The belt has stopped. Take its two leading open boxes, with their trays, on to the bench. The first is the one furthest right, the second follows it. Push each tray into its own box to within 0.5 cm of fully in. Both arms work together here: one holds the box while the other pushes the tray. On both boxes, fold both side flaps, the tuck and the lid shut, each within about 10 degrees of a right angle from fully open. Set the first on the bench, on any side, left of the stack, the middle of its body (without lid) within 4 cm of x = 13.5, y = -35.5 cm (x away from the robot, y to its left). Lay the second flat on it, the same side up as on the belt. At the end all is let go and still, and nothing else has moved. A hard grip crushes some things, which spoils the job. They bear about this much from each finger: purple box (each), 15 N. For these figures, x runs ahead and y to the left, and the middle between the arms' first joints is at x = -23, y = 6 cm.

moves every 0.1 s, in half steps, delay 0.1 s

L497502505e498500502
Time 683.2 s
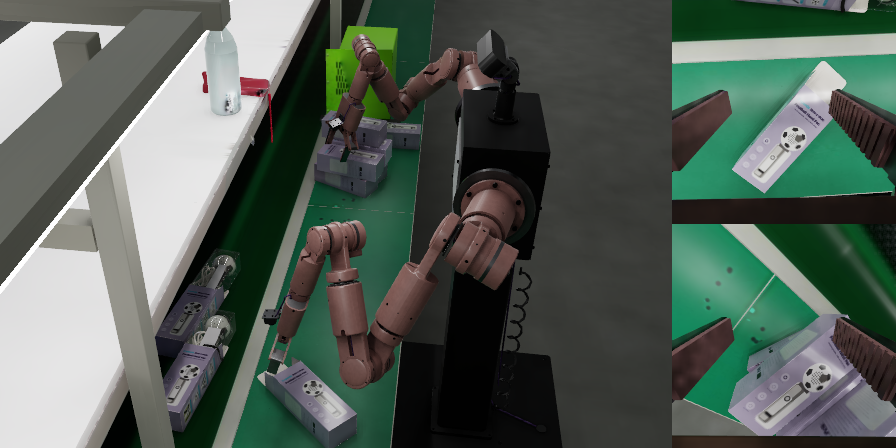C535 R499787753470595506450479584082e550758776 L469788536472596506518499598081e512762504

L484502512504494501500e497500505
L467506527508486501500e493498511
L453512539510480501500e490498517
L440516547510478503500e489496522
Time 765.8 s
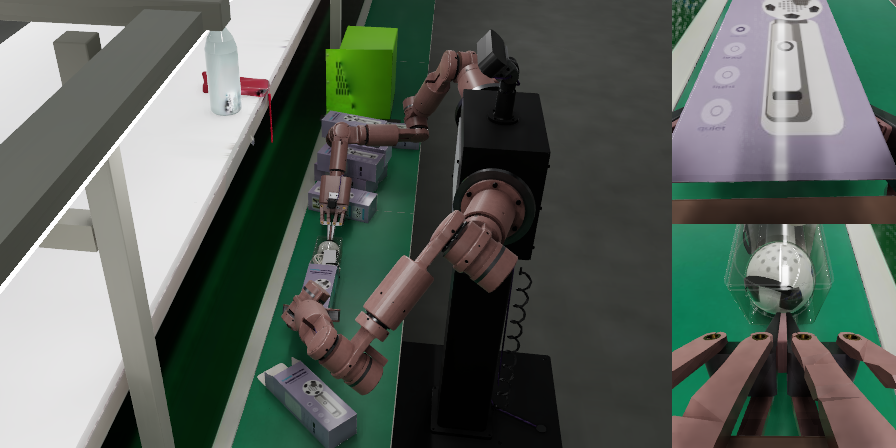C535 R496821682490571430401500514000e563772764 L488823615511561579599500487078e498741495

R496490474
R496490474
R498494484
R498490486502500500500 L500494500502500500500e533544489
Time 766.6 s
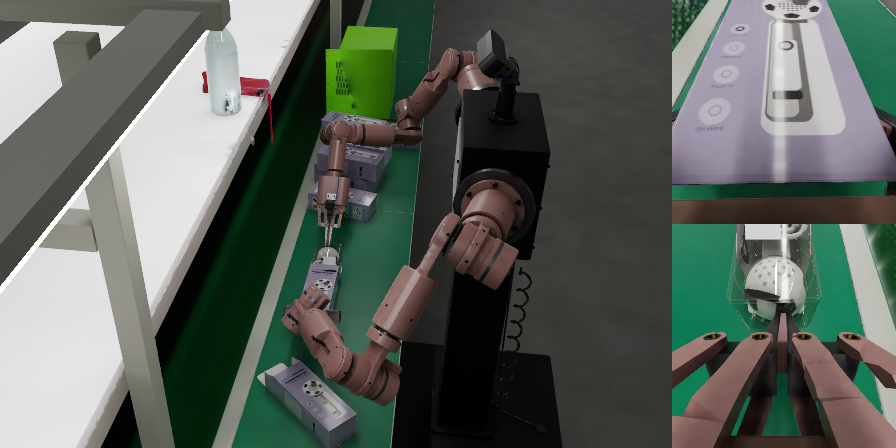C535 R495816673490574434401500515000e557771759 L489822614512558580599500486078e505750492

R498494486 Le518520500
R496496484 Le518520498
R498496482
R498498482
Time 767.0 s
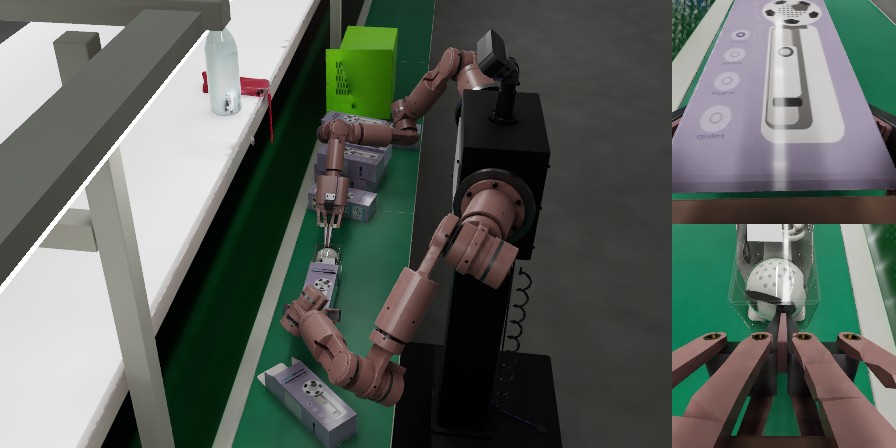C535 R494814670491575435401500514000e554770756 L489822614512557581599500485078e507752492

R498496482
R498498482
R497498480
R498498482
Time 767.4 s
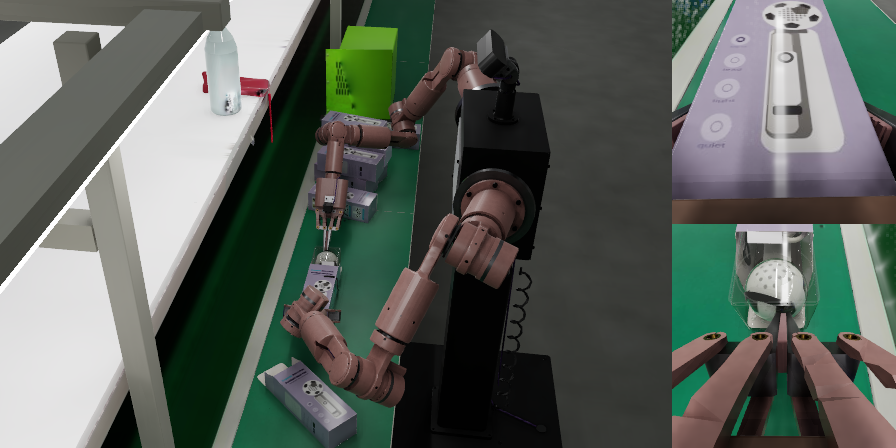C535 R494814667491576435401500514000e553770754 L488822614512557581599500485078e507752492

R499496480
R500496482
R497500478 L500502498
R498504472496500501500 L500504500498498500500
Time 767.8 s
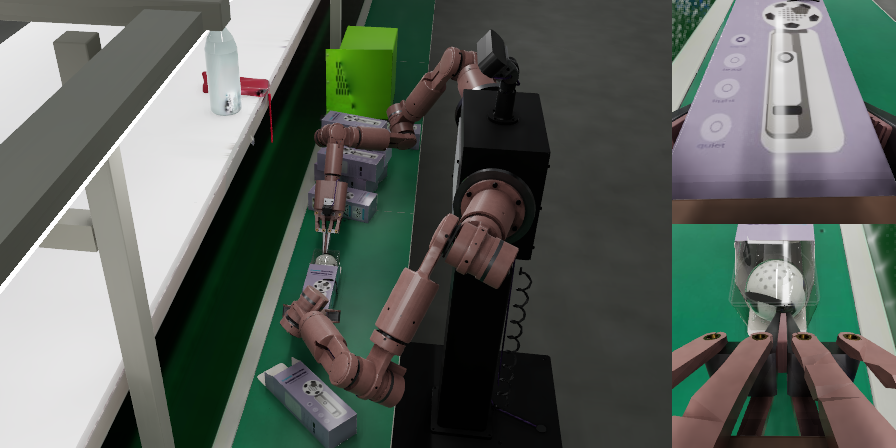C535 R493815664491576436401500514000e552771751 L488822614512557581599500486078e507752492

R498506474e507510477 L500504498
R498504470 L500504500498500498500e506510503
R499504478496500501500 L498506498e507512505
R498506484 L498502498498500500500
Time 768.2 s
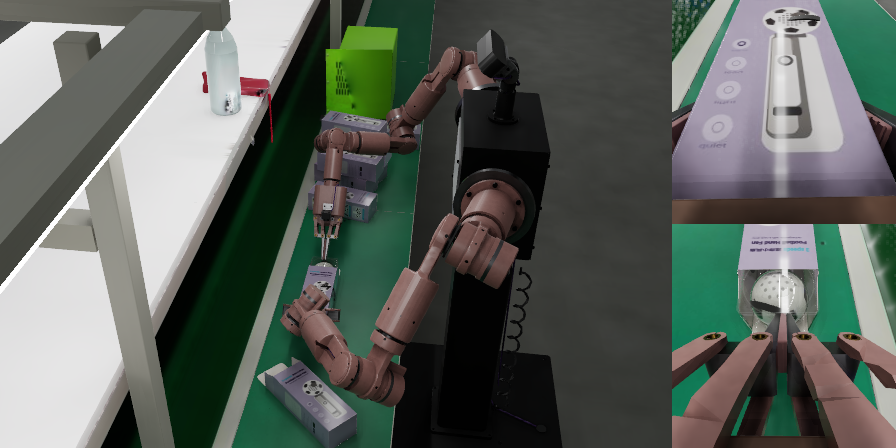C535 R492814657490574433401500514000e552772747 L488822614512558581599500486078e507753493

R501504490
R501504490 L498502498
R498506488498500500500 L498504498498498500500
R498504488 L500504498
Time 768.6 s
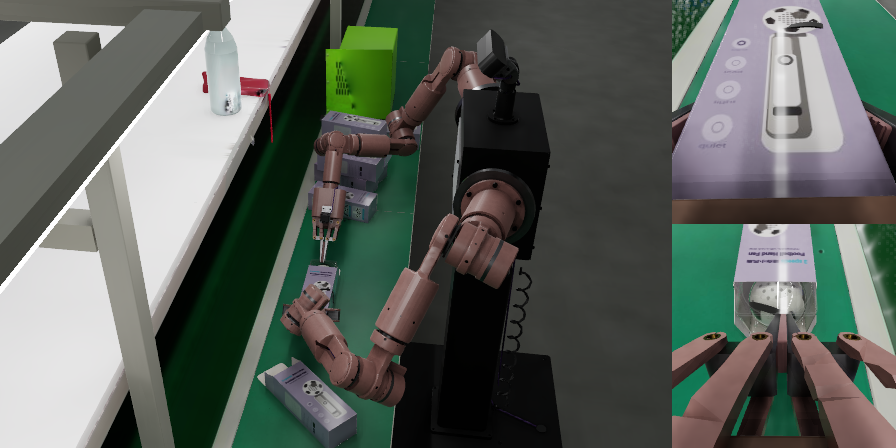C535 R492814654490573432401499514000e552772745 L488822614511558580599500486078e508753493

R500500500 L500500500
R500500500 L500500500
R500510498
hold
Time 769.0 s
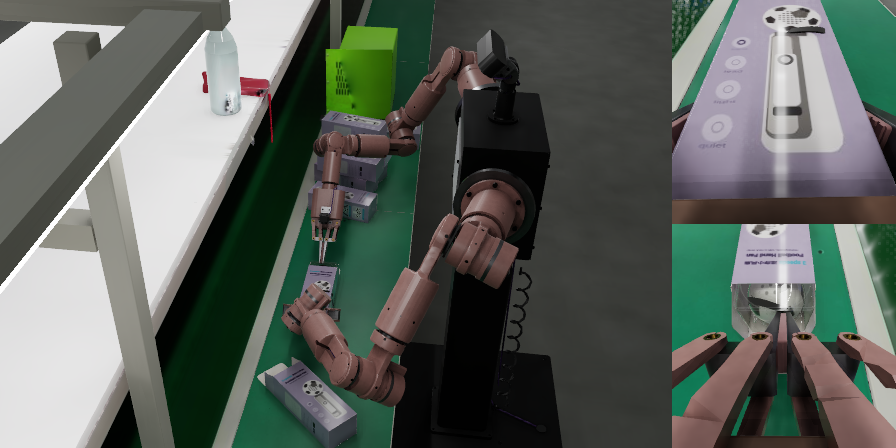C535 R491815654490572432401499514000e552772745 L488822615511559580599500487078e507753493

hold
hold
hold
hold
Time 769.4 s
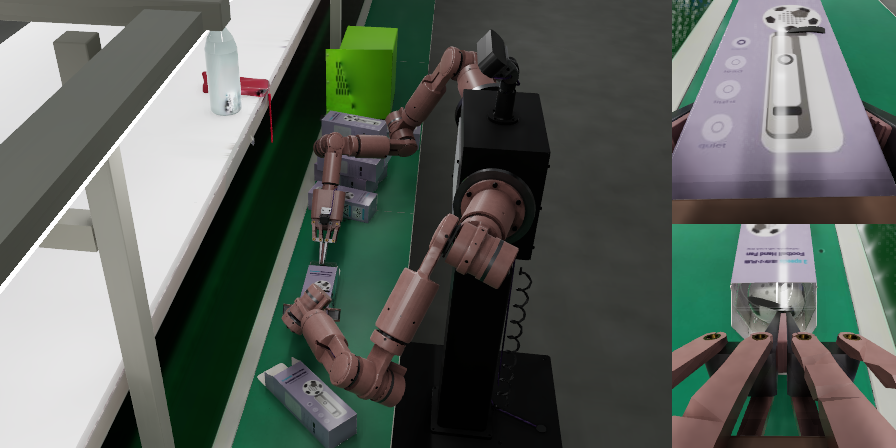C535 R491815654490572432401500514000e552772745 L488822615511559580599500487078e508753493

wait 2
R503500510496500501500
R508502517492500501500
R506504511
R503502504508500499500 L500494500504502499500
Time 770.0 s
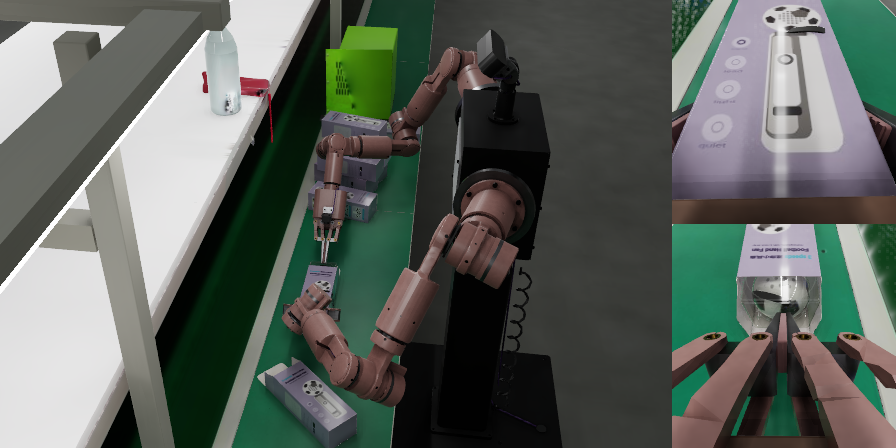C535 R493816656490570430401500514000e554773746 L488822615511559580599500487078e508753493

R500500500516500498500 L498488500508502499500
R497496490508500501500 L496496501
R498496484 L498502500498498500500
R500500486498500500500 L500504500
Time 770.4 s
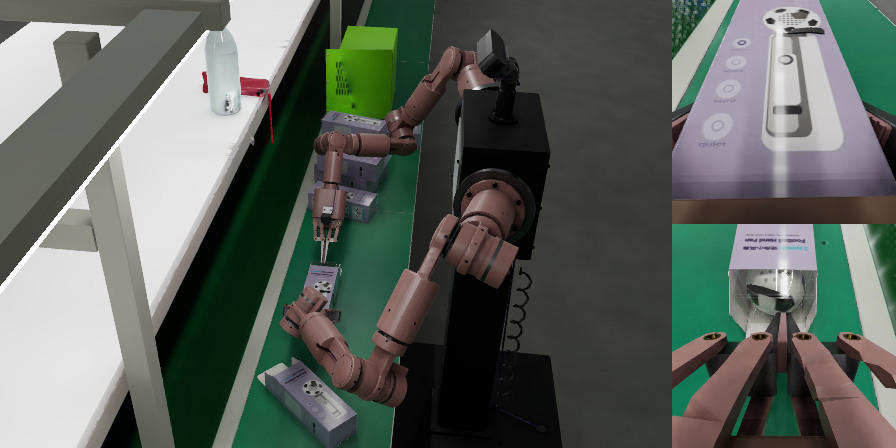C535 R492816655490575434401499514000e552772745 L488822614512557581599500486078e508754493

R498500488 L500504498498502500500
R499500490496500499500 L500504498496500501500
R499498492
R501502494 L500502500e505508503
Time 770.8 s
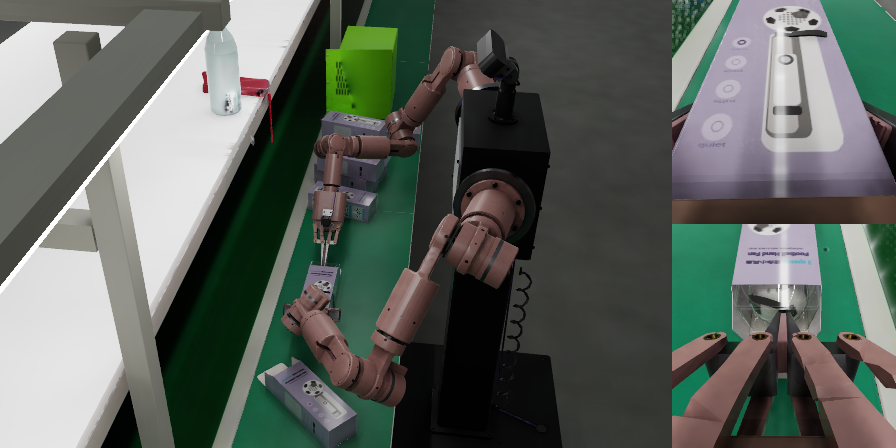C535 R492816653490573433401500514000e552772744 L488822615512558581599500486078e508754493

R499504492 Le506510503
R499504494 L500502500
R499502494498500500500 L500504500498500500500
R499502494
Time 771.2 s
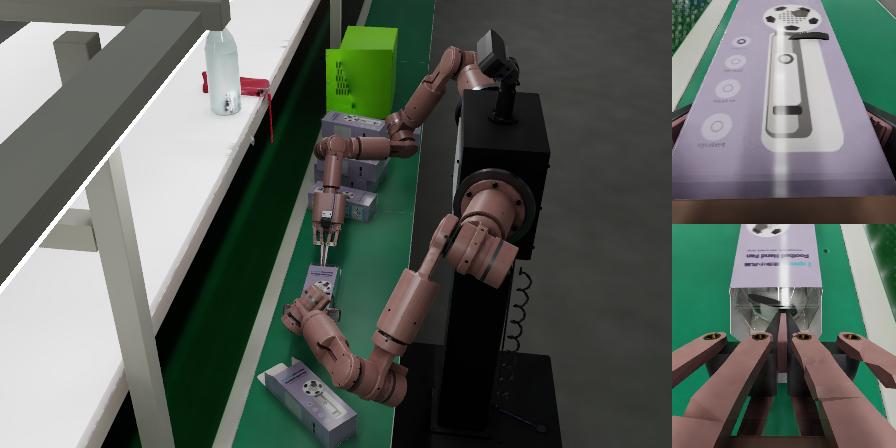C535 R492816651490573432401500514000e552772743 L488822614511559580599500486078e508754493

R499502496 L498502498
R499502496
R501502496498500500500 L500502500498500500500
R499502496
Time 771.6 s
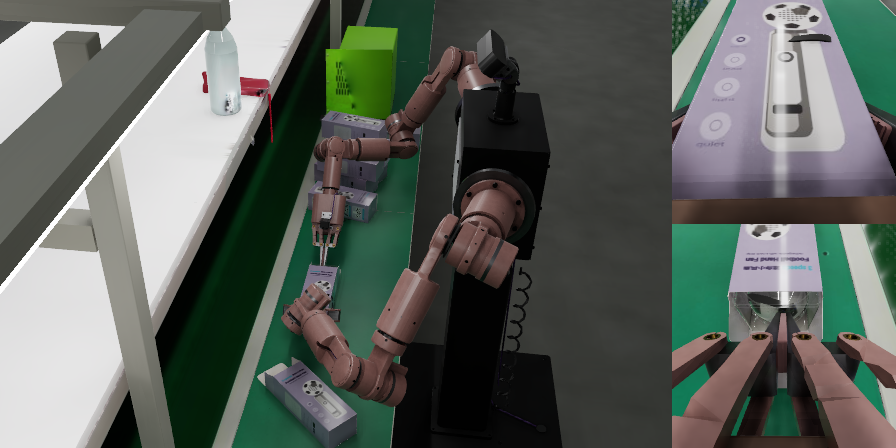C535 R492816650490572432401500514000e552773742 L488822615511559580599500486078e508754493

R499504496 L500502500
R499502494 L500502498
R499502496 L500502500498500500500
R499502496498500500500 L500502500
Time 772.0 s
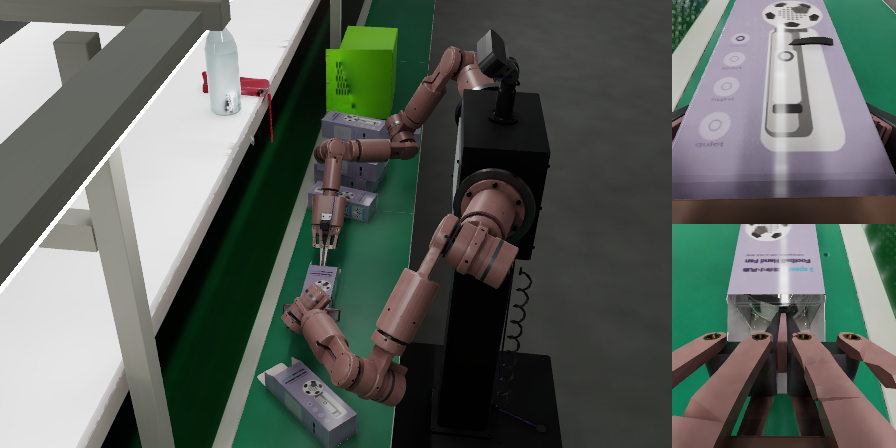C535 R492817649490572431401500514000e552773741 L488823615511560579599500486078e508754493

R499502496 L500502500e506508503
R499502496 L500502500e506510503
R499502496 L500502500498500500500
hold
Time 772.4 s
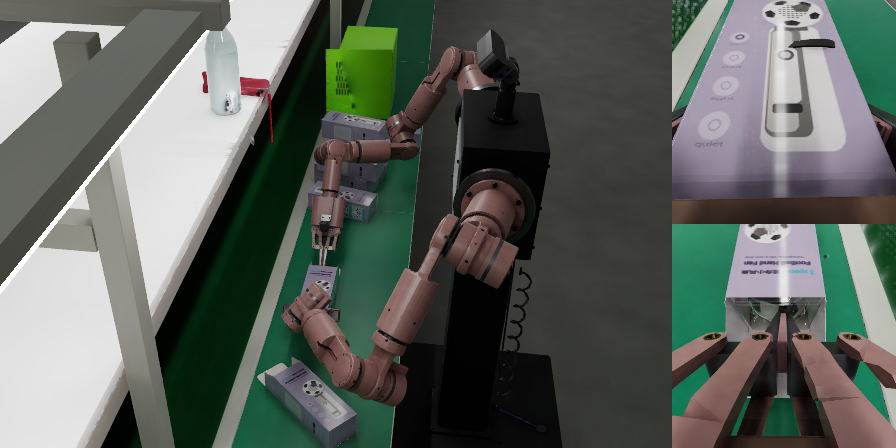C535 R491817649490571431401500514000e553773741 L488823615511560579599500486078e508755494

hold
hold
hold
hold
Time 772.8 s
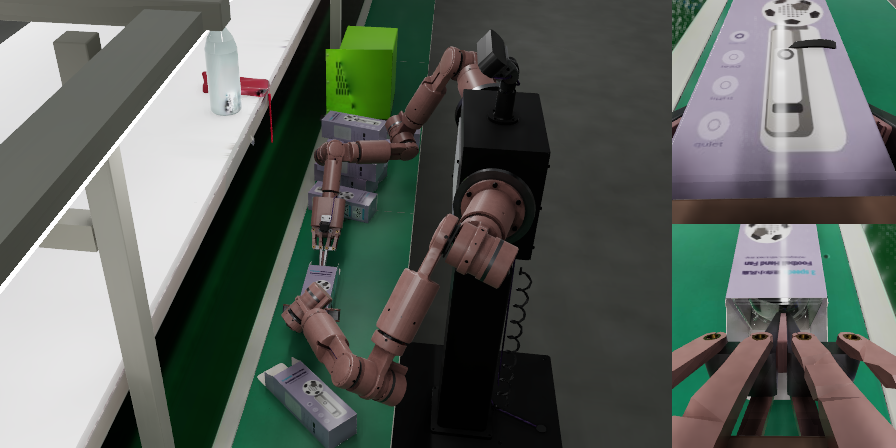C535 R491817648490571431401500514000e553773741 L488823615511561579599500486078e508755494

R499500496498500500500
R499500492
R499500492498498500500
R499500492
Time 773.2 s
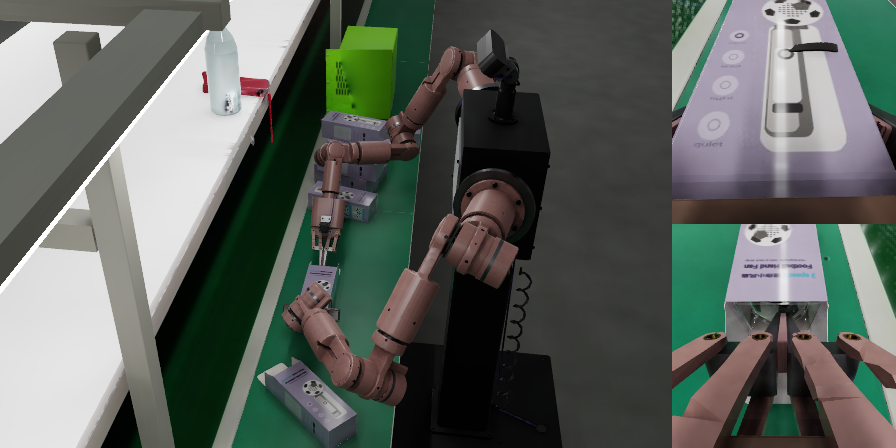C535 R491818647490571430401500514000e553773740 L488823615511561579599500486078e508755494

R503494506498500500518
R507488519498500500518
R509488523500500500513
R507490523
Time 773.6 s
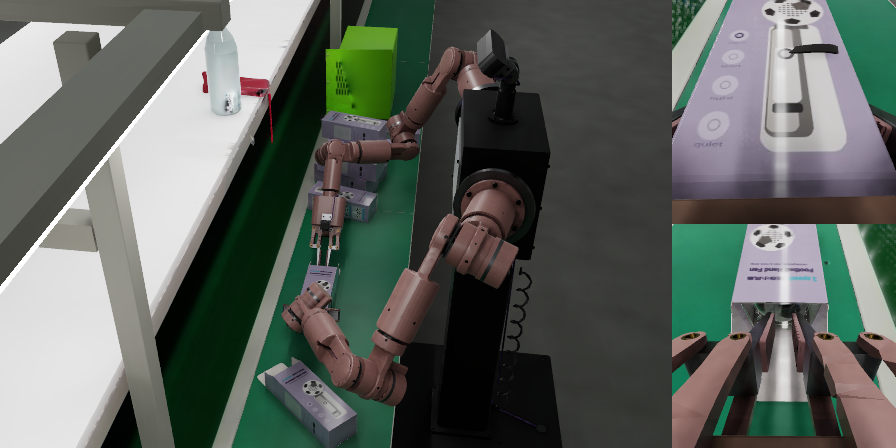C535 R492816649490569429401499513016e553773742 L488823615511561579599500486078e508755494

R505486522500500500523
R503484520500500500523
R503482520500500500514
R502490512
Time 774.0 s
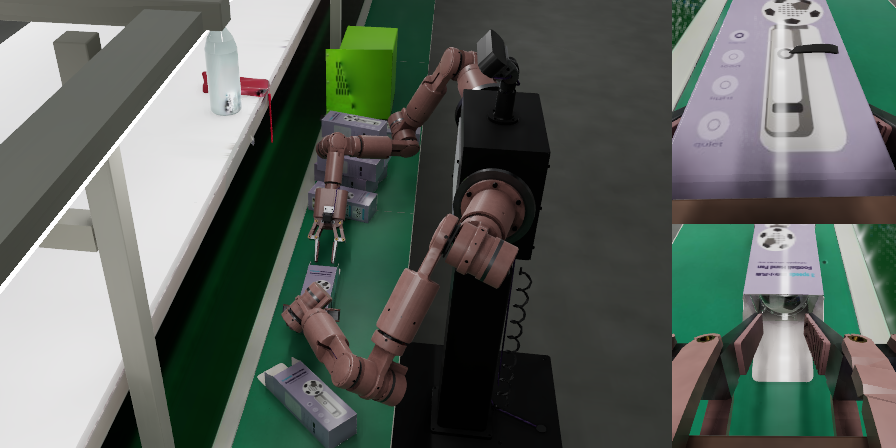C535 R493813653490569429401499513039e554773746 L488823615511561579599500486078e508755494

R501502506501506506515
R503506506501512510515
R507510507504512512522
R505510507502512512515
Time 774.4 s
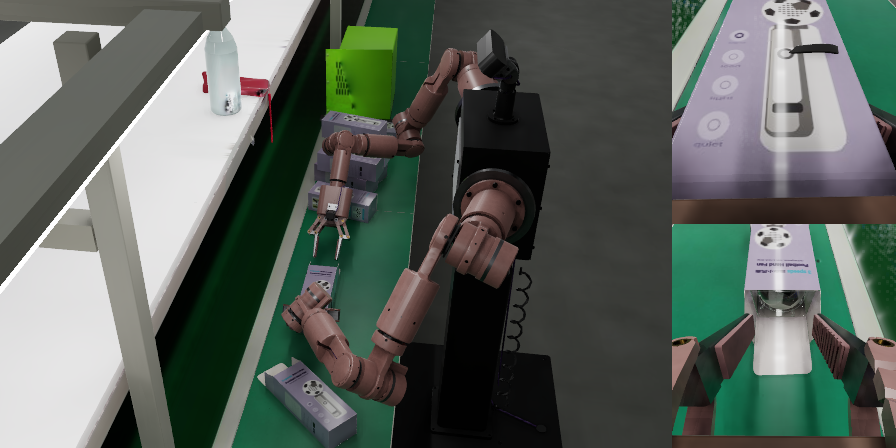C535 R494812655483569430402494518055e559775748 L488823615511561579599500486078e508755494

R507508505502512512522
R507508507502512512515
R504508501501506506509
R503508495
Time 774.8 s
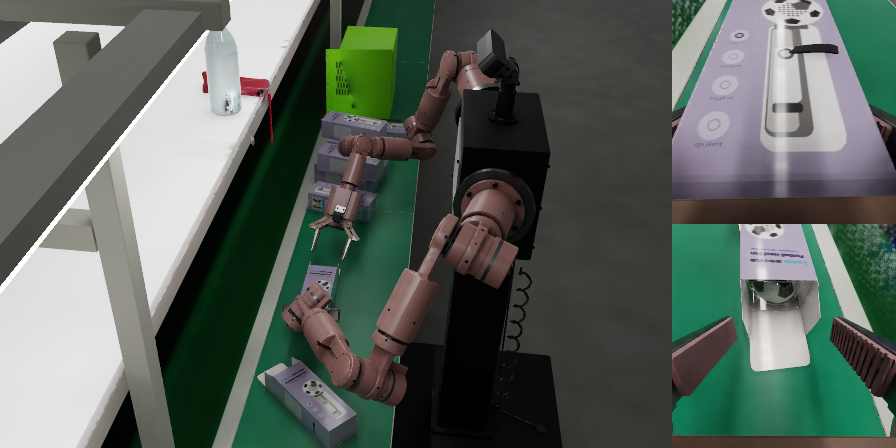C535 R494814656471568433405485527079e567778750 L488823615511561579599500486078e508755494

R498512486
R498518482
R499518480
R498512488
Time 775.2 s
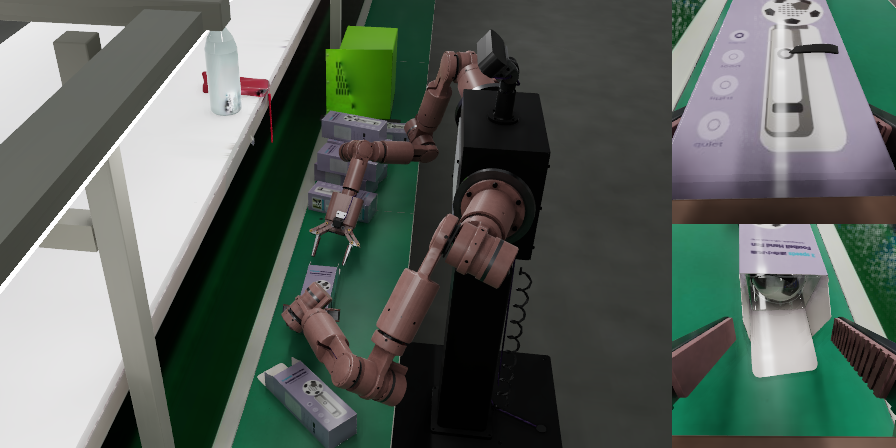C535 R494818654470569434405485527080e568779747 L488823615511561579599500486078e508755494

R494504497
R486500500e496502488
R484500500e494500489
R486500500
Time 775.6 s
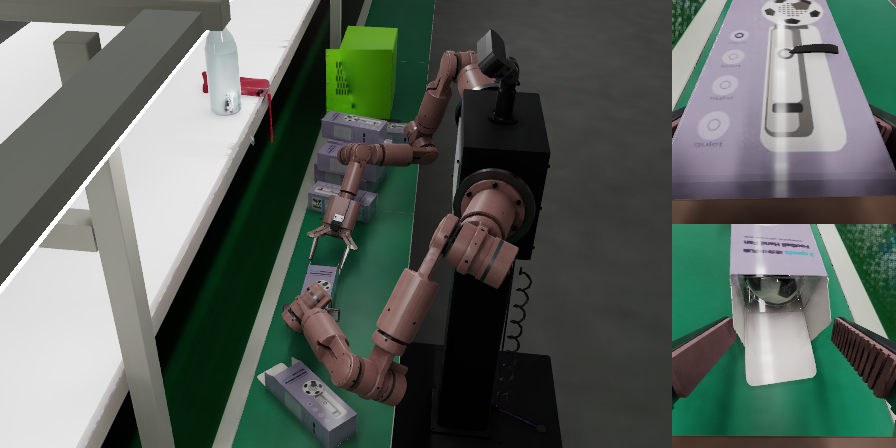C535 R492819653470568433405485527080e567779745 L488823615511561579599500486078e508755494

R493506495499492492500
R499510490498484484500
R496508488498482482500
R498508488498482482500
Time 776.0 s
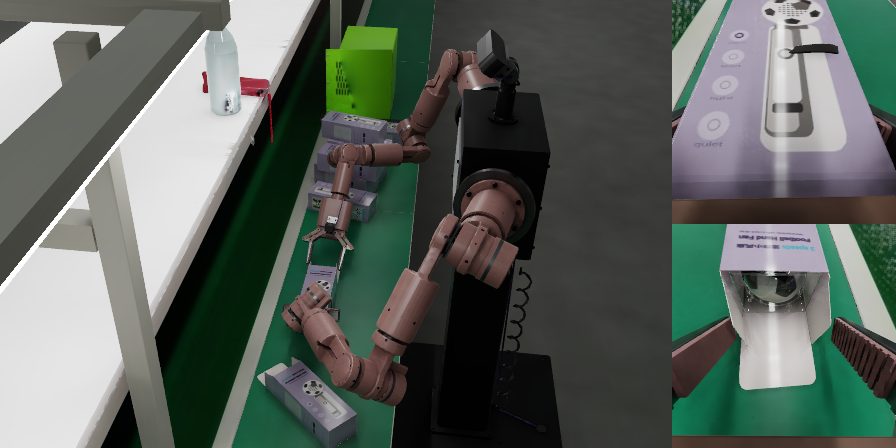C535 R492821651481570431402493519080e561777743 L488823615511561579599500486078e508755494

R505502495499490490495
R510498501500498498495
R506498501500500500492
R502496500500500500492
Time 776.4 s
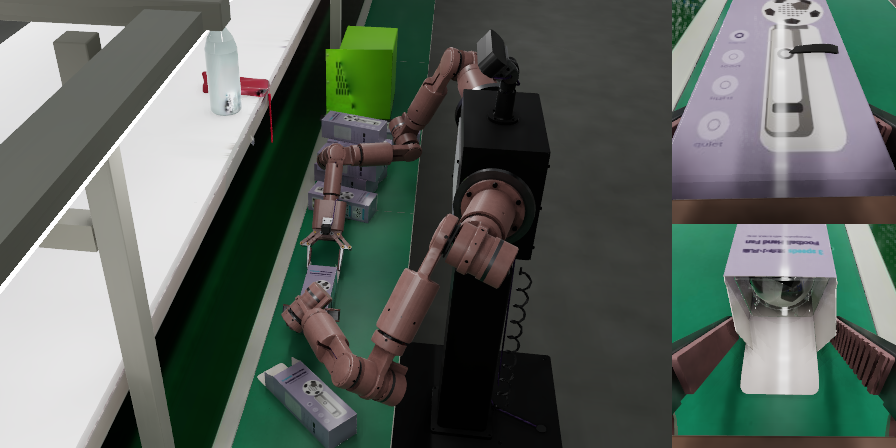C535 R492821650490570429401499513075e555774742 L488823615511561579599500486078e508755494

R500496498500500500492
R500498498500500500492
R499498496500500500492
R499498496500500498492
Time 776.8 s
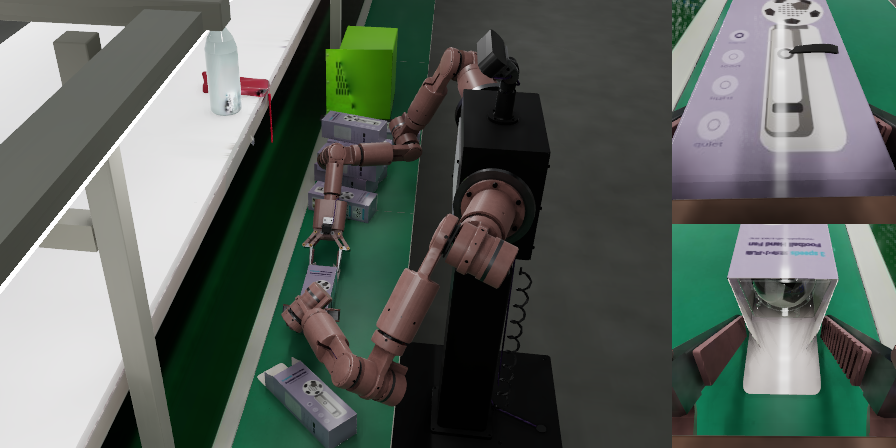C535 R493820650490570429401499513064e555774742 L488823615511561579599500486078e508755494

R499498494500500500492
R499500492500502500492
R499500492500500500492
R499500492500500500492
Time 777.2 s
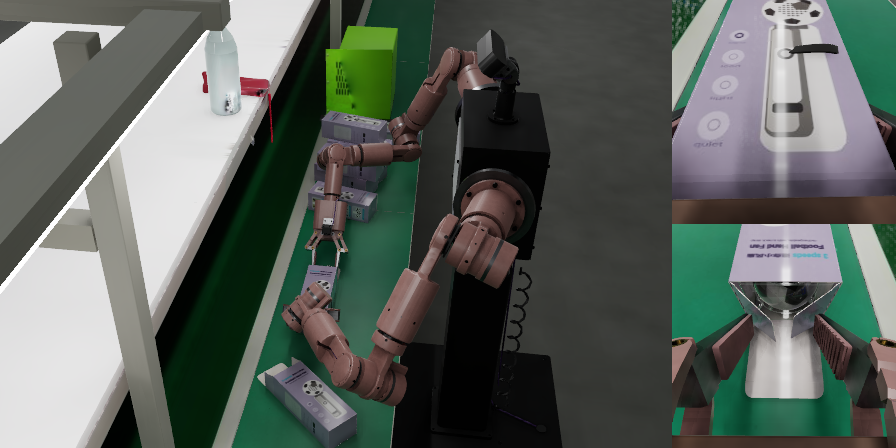C535 R493820649491570429401500513053e555774741 L488823615511561579599500486078e508755494

R499500494500500500492
R500500498500500500492
R502498512500500500492
R503496524500500500492
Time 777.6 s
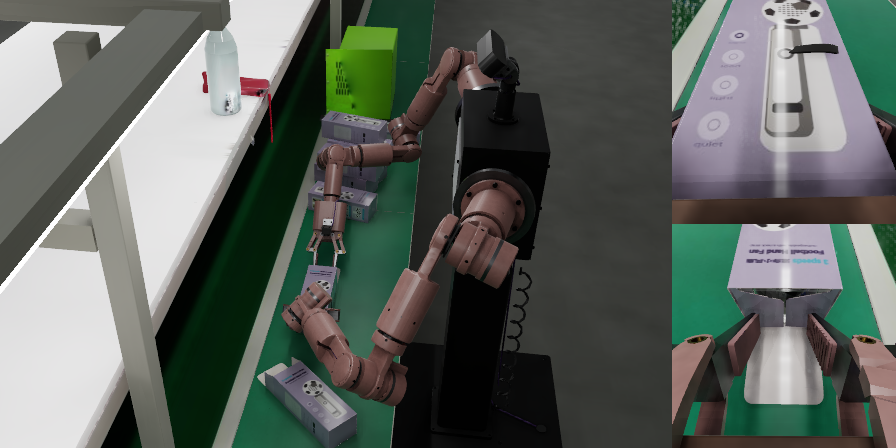C535 R493820648490570429401499513042e555774740 L488823615511561579599500486078e508755494

R503498520500500500492
R502490518496500501492 L500498500502500500500
R502482518492500501492 L500494500504500499500
R501482520492500501493 L500494500506500499500
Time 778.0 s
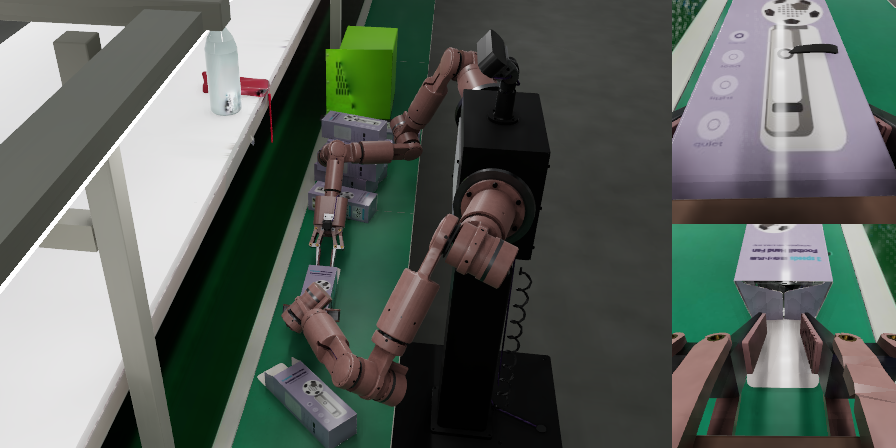C535 R493817652490568427401499513028e556775744 L488823615511560579599500486078e509755494

R501482520492500501500 L500494502506500499500
R502480518492502501500 L500494502506500499500
R502488512 L500494500
R502488514496500499500 L500492500504500497500
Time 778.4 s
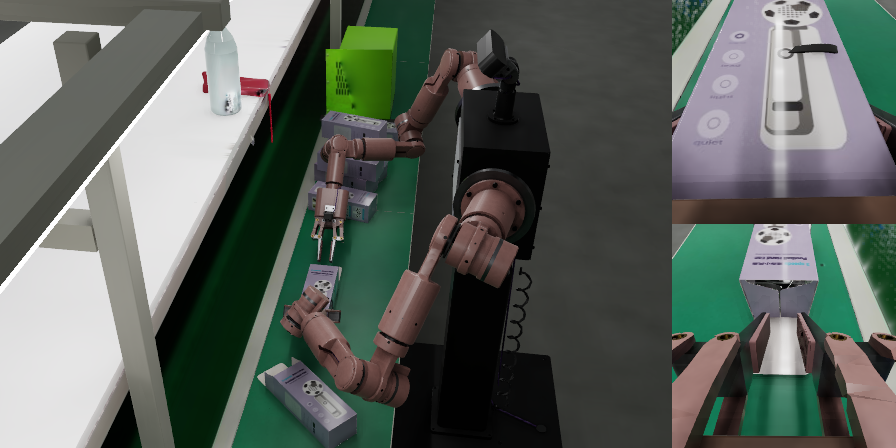C535 R493814655489564424401499513025e559775748 L488822614512558581599500485078e510756493

R502482518494500501500 L500490502508500499500
R501482522496500501500 L498488502510500499500e516514498
R501482522496500501500 L500490502508500497500
R501482520494500501500e509504507 L500488502508498499500
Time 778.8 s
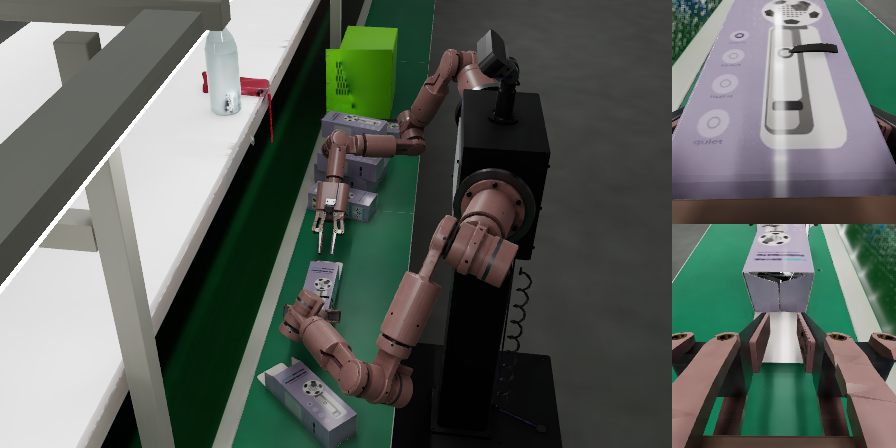C535 R494810659489561421401500513025e560775751 L489821614513553584599500485078e512758493

R503482520e509504507 L500488502508498499500
R500486514496500501500 L500492502
R500488512494500501500 L500492502506500499500
R502484514494502501500 L500488502510500499500
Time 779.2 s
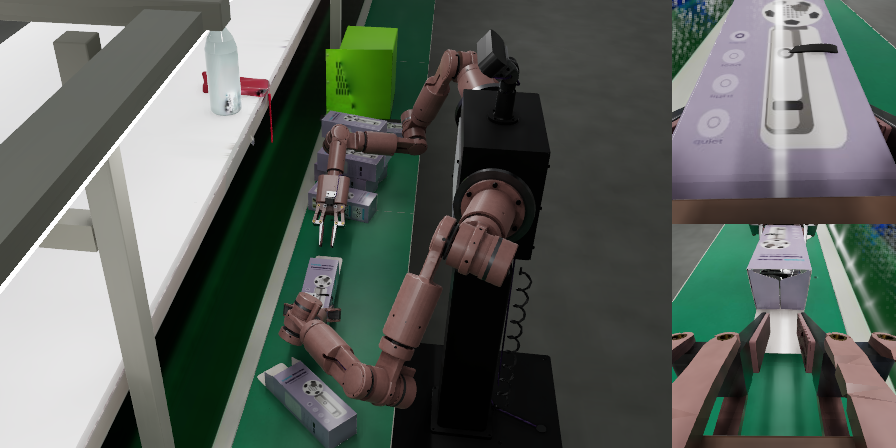C535 R494806663489558419401499513025e561775753 L489819615513549586599500485078e514759492

R502484516494502501500 L498488502508500497500
R502488514 L498490502508500499500
R502488514496500501500 L498490502508498499500
R502488512 L500492500
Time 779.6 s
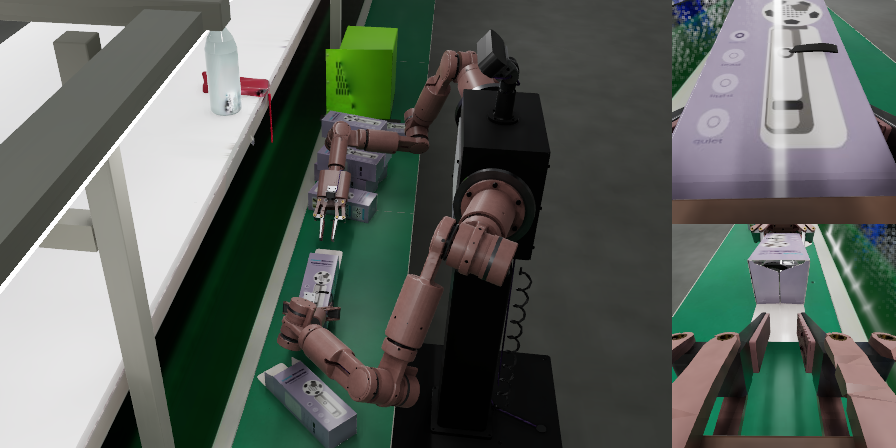C535 R495803666488554417401500514025e563776755 L488817615514544589599500485078e516761493

R501492510496500501500 L500492500504500499500
R501492508 L500492502506500499500
R501494506 L498494502
R502488512492500501500 L500486502510500499500
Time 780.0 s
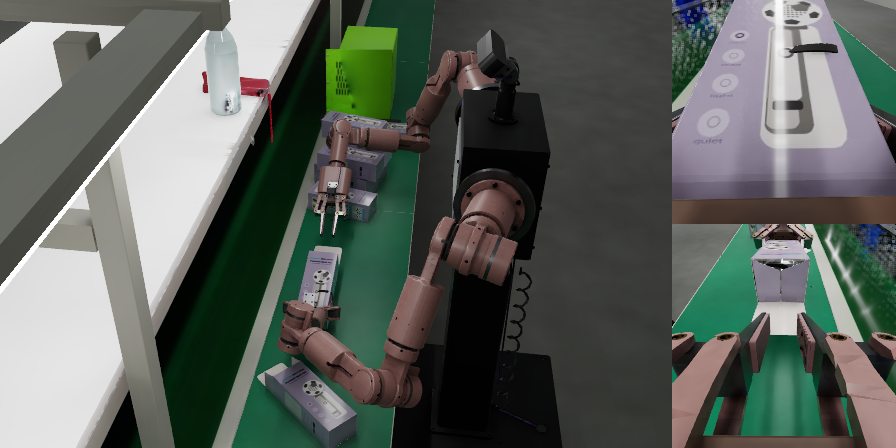C535 R495801668488552416401499513025e564776757 L489816615514541590599499485078e518763493

R502480516484500502500 L501476504518500498500
R502486514488500500500 L499482504514498498500
R499494504 L498492502506498499500
R498498498 L498496500
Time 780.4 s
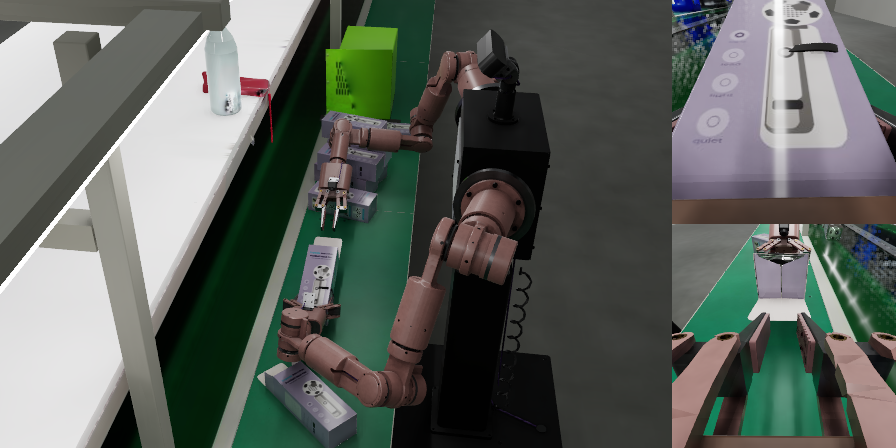C535 R495797670488545412401500513025e566776758 L489812616514534593599500485078e520765494

R499500496 L498494500
R499500494502500500500 L500494500502500500500
R499500496
R499500496 L498496502504500499500
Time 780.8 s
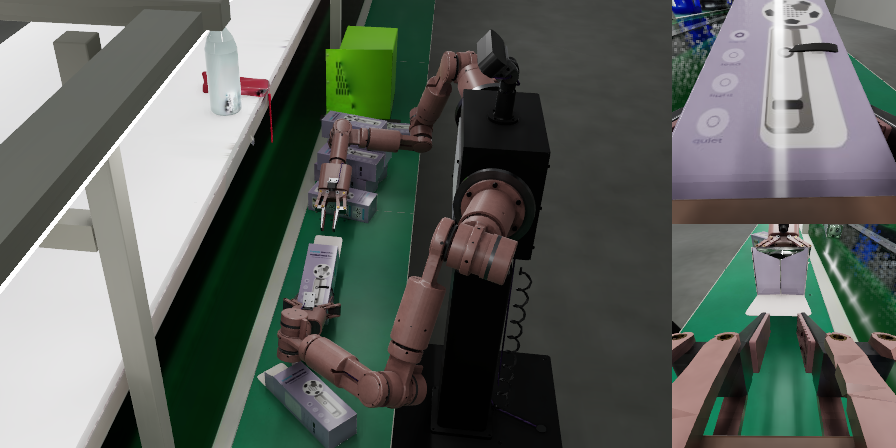C535 R495798670488546412401500513025e566776758 L489812616514533593599500485078e521765494

R499500494502500500500 L498496502
R499498496 L498496500
hold
hold
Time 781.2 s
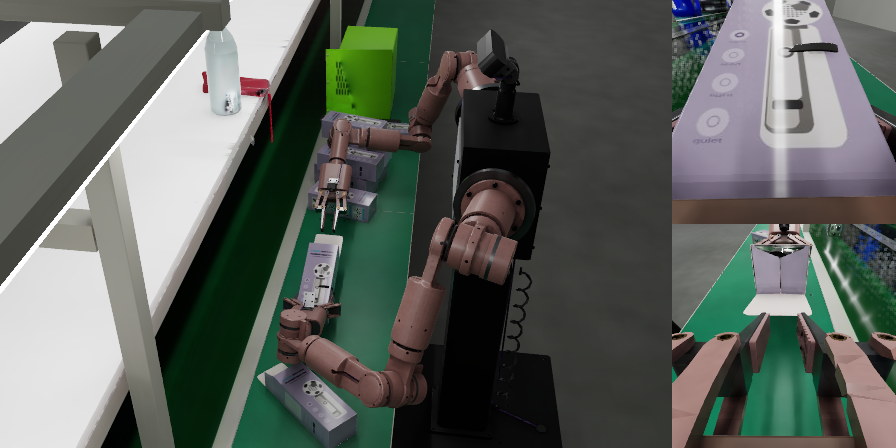C535 R495798669489547412401500513025e565776757 L489811616514531594599500485078e521766494

hold
hold
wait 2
R503508494498502500500
R506514487496504501500
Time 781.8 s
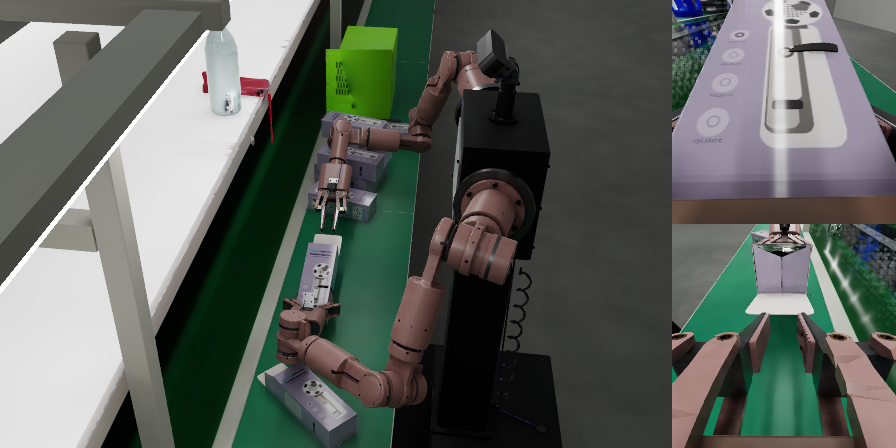C535 R495798669488547412401500513025e565776757 L489811616514531594599500485078e521766494

R506512487494502501500
R503500490
R499490490
R498488488
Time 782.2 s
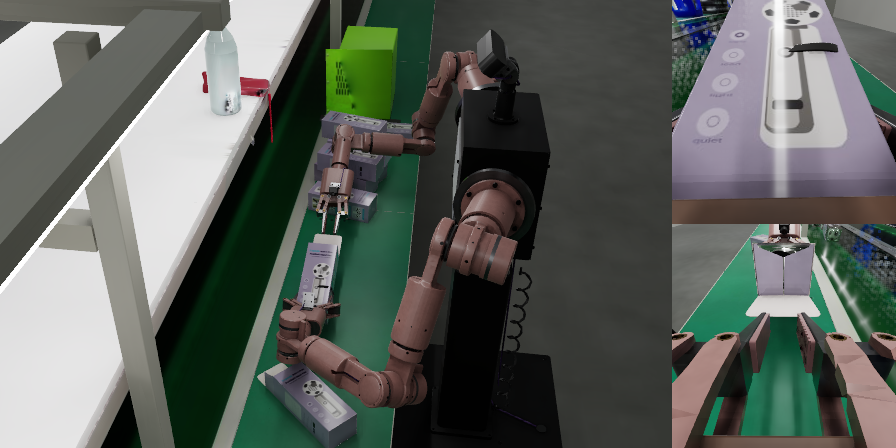C535 R496799666487544411401500514025e568778755 L489811616514531594599500485078e521766494

R499486490
R499488490
R499490490
R499494492
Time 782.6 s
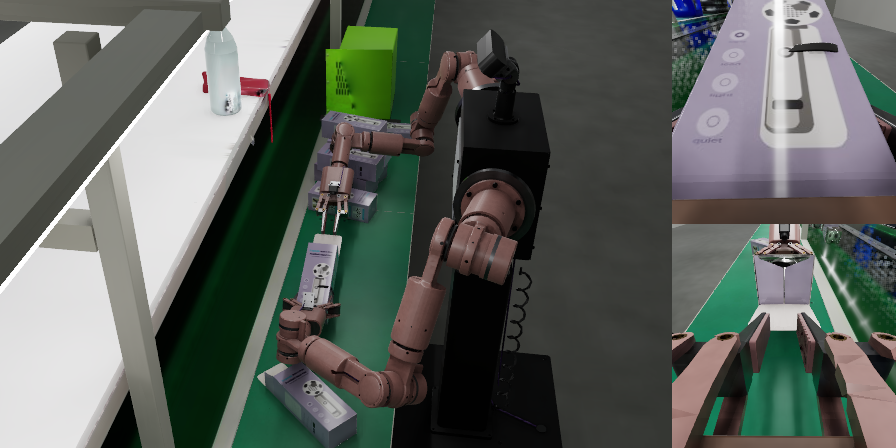C535 R496797664487544411401500514025e567777754 L489811616514531594599500485078e521766494

R499496492
R499496492
R499496494
R499498496
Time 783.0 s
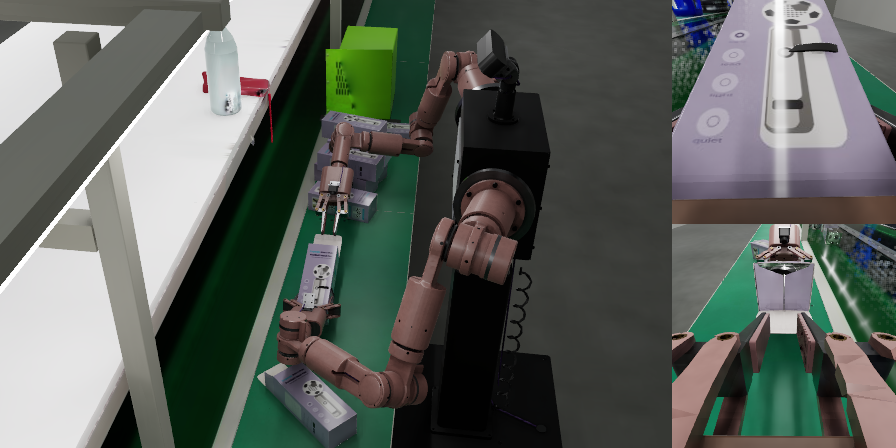C535 R496796662487544411401500514025e566777753 L489812616514531594599499485078e521766494

R499500496
R499500494
R499500494
R499500496
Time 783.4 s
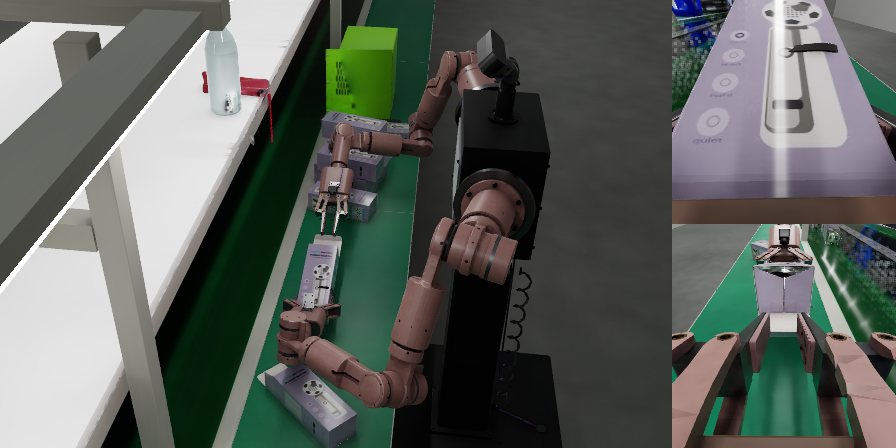C535 R496795661487544411401500514025e566777753 L489812616514531594599499485078e521766494

hold
R499500496
R499500494
R499500494
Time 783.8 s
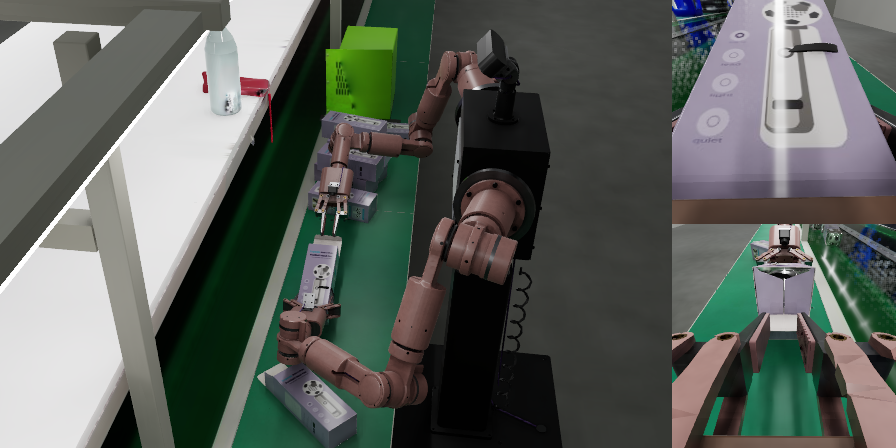C535 R496795660487544411401499514025e565777752 L489812616514531594599499485078e521766494

R499500496
R499500496
R499500496
R499498496
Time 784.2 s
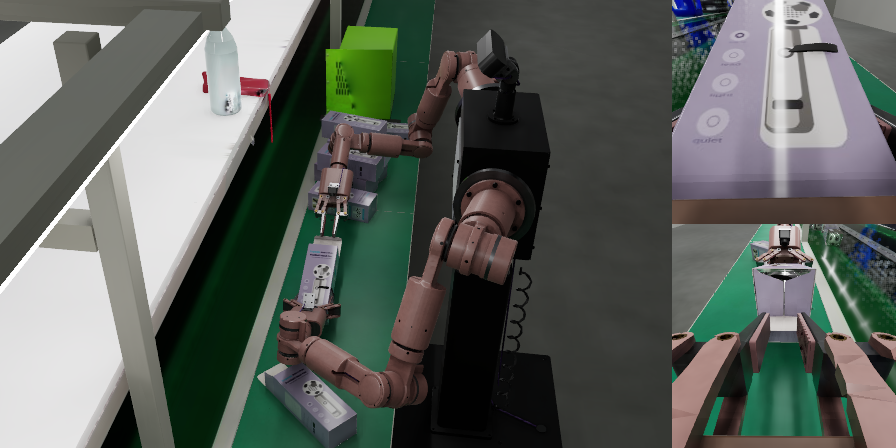C535 R495795660487544411401499514025e565778752 L489812616514531594599499485078e521766494

hold
hold
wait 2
R501506510
R503512520
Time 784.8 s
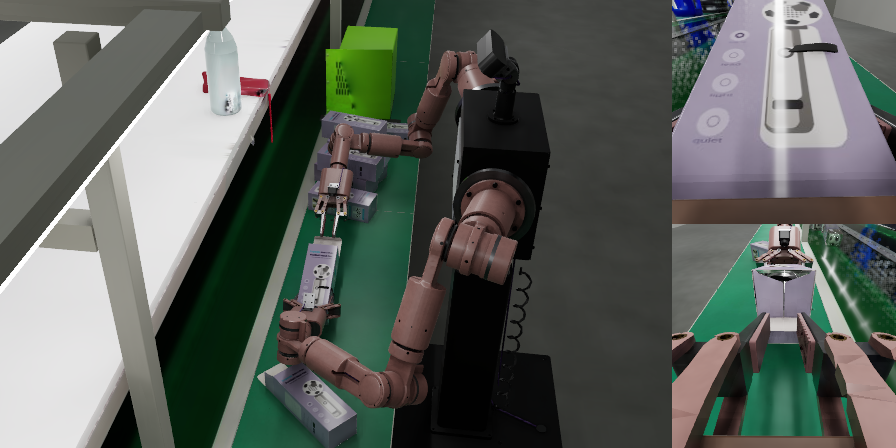C535 R495795659487544411401499514025e565778752 L489812616514531594599499485078e521766494

R503512520
R502518516
R502524514
R502526512
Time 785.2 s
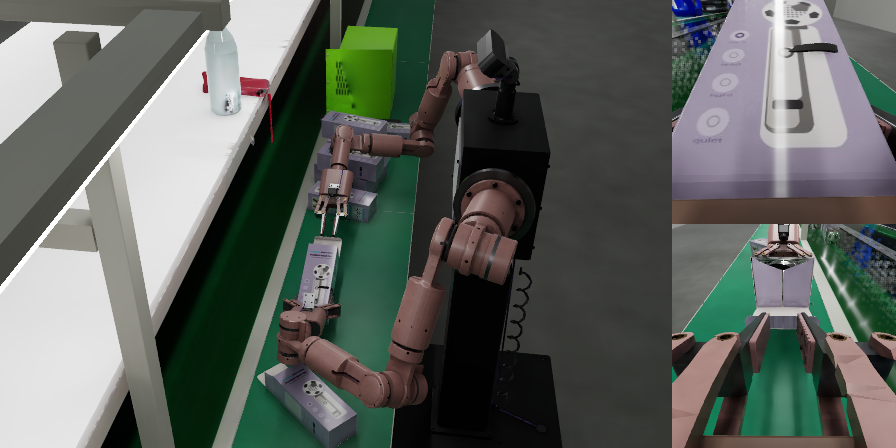C535 R496798663487544411401499514025e567778753 L489812616514531594599499485078e521766494

R503526510
R504526512
R501516508
R500508498
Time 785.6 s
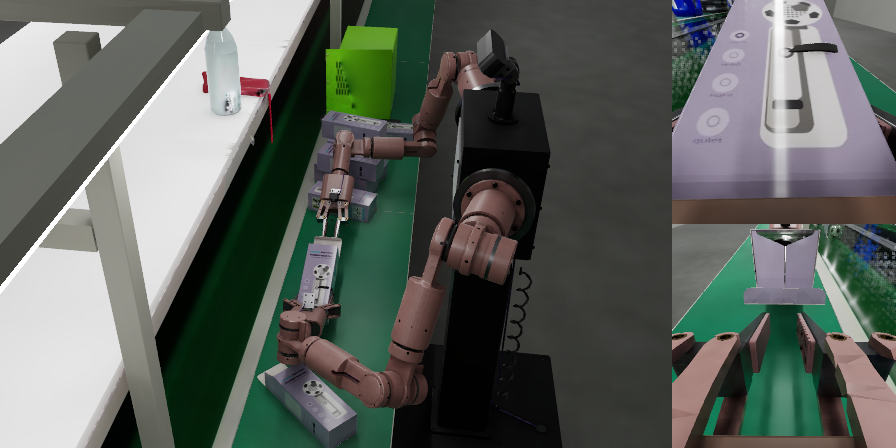C535 R496804665487544411401500514025e569778753 L489812616514531594599499485078e521766494

R499506492
R498504482
R496502474
R497502478
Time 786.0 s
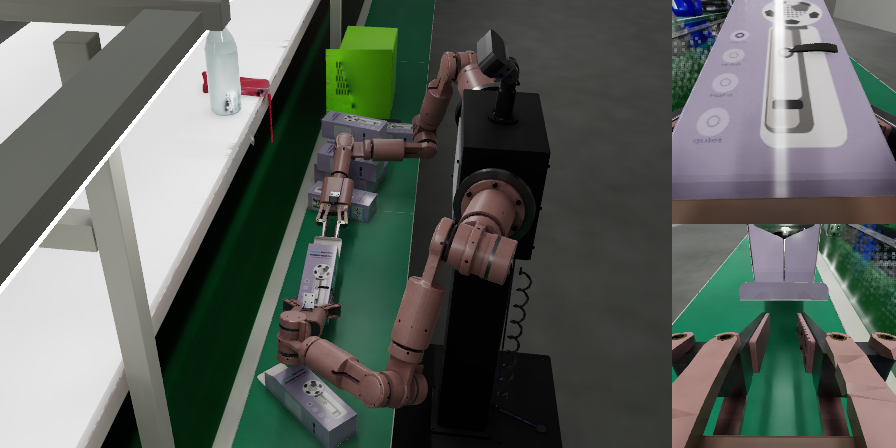C535 R496805663487544411401500514025e569779752 L489812616514531594599499485078e521766494

R498490484
R498480486
R498478486
R498476486
